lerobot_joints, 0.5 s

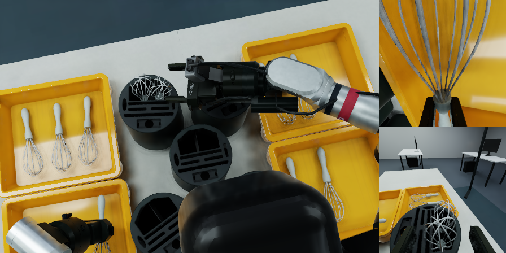R joints -69 -56 58 -90 28 -22 -2, 443 20 281, 28 93 -25, 96 -29 0, 63. L joints -1 82 -27 -128 -124 -44 51, 168 275 69, 7 -27 -96, 11 96 -26, 13. Camera 146 41 1097, 23 -5 -97, -21 -98 0
{"right_j1.pos": -68.8, "right_j2.pos": -56.3, "right_j3.pos": 58.0, "right_j4.pos": -90.3, "right_j5.pos": 27.9, "right_j6.pos": -22.2, "right_j7.pos": -2.4, "right_grip.pos": 99, "left_j1.pos": -0.7, "left_j2.pos": 82.1, "left_j3.pos": -26.5, "left_j4.pos": -127.5, "left_j5.pos": -124.1, "left_j6.pos": -43.5, "left_j7.pos": 50.9, "left_grip.pos": 21}

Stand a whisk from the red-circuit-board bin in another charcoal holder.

{"right_j1.pos": -69.2, "right_j2.pos": -57.6, "right_j3.pos": 58.2, "right_j4.pos": -90.8, "right_j5.pos": 27.7, "right_j6.pos": -23.1, "right_j7.pos": -4.3, "right_grip.pos": 100, "left_j1.pos": -0.2, "left_j2.pos": 82.9, "left_j3.pos": -26.0, "left_j4.pos": -128.1, "left_j5.pos": -123.9, "left_j6.pos": -43.4, "left_j7.pos": 50.6, "left_grip.pos": 0}
